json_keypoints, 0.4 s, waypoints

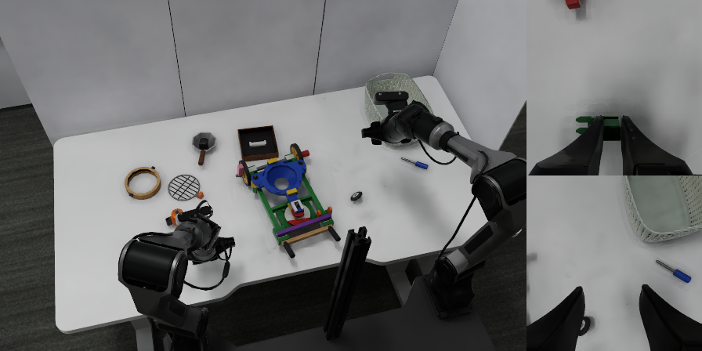R 356 -251 187, 51 -7 -86, -13 -99 0, 46. L 190 238 52, 25 2 -97, 6 -100 0, 13. Camera -433 230 1231, 57 -12 -81, -21 -98 0
{"right": {"points": [294.7, -243.0, 289.9, 360.5, -218.6, 187.1, 351.7, -284.2, 187.2]}, "left": {"points": [160.4, 236.2, 168.6, 191.4, 221.7, 52.3, 189.3, 254.9, 52.4]}}

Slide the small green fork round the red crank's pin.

{"right": {"points": [294.6, -242.9, 290.2, 360.4, -218.3, 187.3, 351.6, -284.7, 187.6]}, "left": {"points": [161.5, 235.4, 171.2, 192.5, 226.9, 55.2, 191.1, 246.9, 55.1]}}
